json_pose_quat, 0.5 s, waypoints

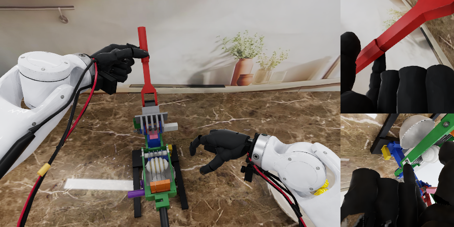R 434 -94 142, -37 81 -47, -93 -32 19, 47, tips -7 -117 205, 8 -175 197, -25 -133 94, -8 -135 88, 8 -125 80. L 614 54 359, 24 -94 25, 79 3 -61, 28, tips -9 130 200, 1 163 191, -23 131 94, -13 128 84, 4 124 76. Camera 160 -10 625, 69 0 -73, 0 -100 0
{"right": {"position": [0.434, -0.094, 0.142], "rotation": [0.232, -0.667, 0.537, 0.462], "gripper": 0.047, "thumb": [-0.007, -0.117, 0.205], "index": [0.008, -0.175, 0.197], "middle": [-0.025, -0.133, 0.094], "ring": [-0.008, -0.135, 0.088], "little": [0.008, -0.125, 0.080]}, "left": {"position": [0.614, 0.054, 0.359], "rotation": [0.425, 0.191, 0.580, -0.668], "gripper": 0.028, "thumb": [-0.009, 0.130, 0.200], "index": [0.001, 0.163, 0.191], "middle": [-0.023, 0.131, 0.094], "ring": [-0.013, 0.128, 0.084], "little": [0.004, 0.124, 0.076]}}

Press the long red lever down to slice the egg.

{"right": {"rotation": [0.232, -0.666, 0.538, 0.462], "gripper": 0.049}, "left": {"position": [0.553, 0.043, 0.383], "rotation": [0.463, 0.352, 0.528, -0.619], "gripper": 0.026}}
